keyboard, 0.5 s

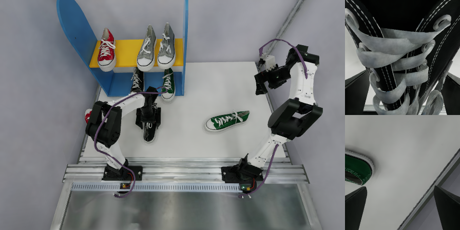R 459 672 506, -23 89 39, 87 1 50, 85. L -156 836 370, -2 100 0, 100 2 0, 85. Camera 859, -2 88 47, 100 3 0

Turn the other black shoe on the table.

L> a3 r10 s10 k2 j1 x41
